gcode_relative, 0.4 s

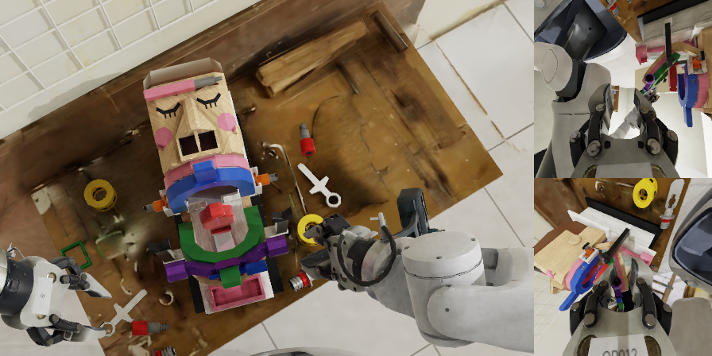R 312 -96 196, 44 39 -81, -87 -3 -49, 23. L 285 178 262, -30 -55 -78, 91 -41 -7, 35. Camera 175 1 1114, 25 -6 -97, -25 -97 0

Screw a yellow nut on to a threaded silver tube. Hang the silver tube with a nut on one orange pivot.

T1 G91 G1 X18.2 Y-18.2 Z-47.8 A-3.8 B9.8 C-2.0 S24.1
T2 G91 G1 X-9.3 Y4.9 Z-33.2 A8.2 B-2.1 C4.6 S35.9
